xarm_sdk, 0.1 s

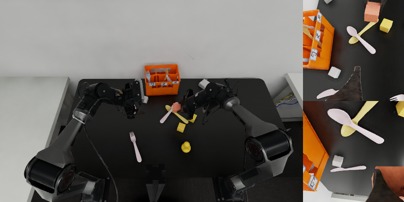R 323 -93 152, 17 49 -85, -99 10 -14, 30. L 288 88 254, 25 -59 -77, -97 -9 -24, 69. Camera -97 46 880, 54 0 -84, -1 -100 0
right.set_servo_cartesian([323.2, -93.4, 152.3, -170.9, 30.2, -91.2])
right.set_gripper_position(258)
left.set_servo_cartesian([288.4, 88.3, 253.9, -162.5, -36.1, -94.9])
left.set_gripper_position(587)

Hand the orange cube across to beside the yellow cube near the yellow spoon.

right.set_servo_cartesian([323.7, -122.3, 151.5, -172.4, 31.2, -96.7])
right.set_gripper_position(0)
left.set_servo_cartesian([284.7, 92.2, 256.8, -163.0, -37.0, -94.6])
left.set_gripper_position(595)
